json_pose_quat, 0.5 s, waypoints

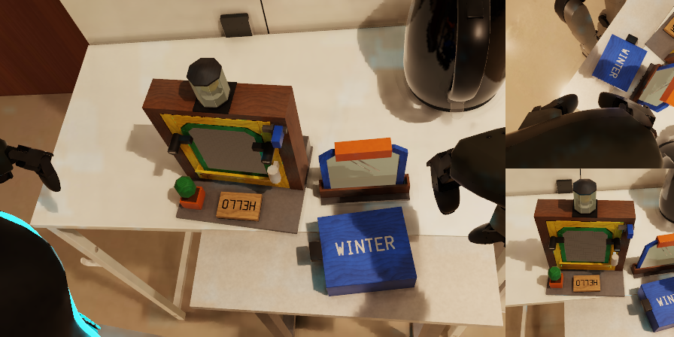R 252 -267 188, -25 25 -93, 74 67 -2, 27, tips -30 66 127, -27 100 122, -56 44 54. L 213 257 169, -14 -29 -95, 90 -44 0, 55, tips 9 52 133, 6 115 136, 43 41 59. Camera 22 -196 708, 44 27 -86, 21 -96 -20
{"right": {"position": [0.252, -0.267, 0.188], "rotation": [0.169, -0.402, -0.898, -0.064], "gripper": 0.027, "thumb": [-0.030, 0.066, 0.127], "index": [-0.027, 0.100, 0.122], "middle": [-0.056, 0.044, 0.054]}, "left": {"position": [0.213, 0.257, 0.169], "rotation": [0.087, 0.837, 0.522, -0.136], "gripper": 0.055, "thumb": [0.009, 0.052, 0.133], "index": [0.006, 0.115, 0.136], "middle": [0.043, 0.041, 0.059]}}

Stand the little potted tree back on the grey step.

{"right": {"rotation": [0.169, -0.402, -0.897, -0.063], "gripper": 0.034}, "left": {"position": [0.212, 0.267, 0.169], "rotation": [0.093, 0.823, 0.539, -0.154], "gripper": 0.063, "thumb": [0.009, 0.053, 0.133]}}
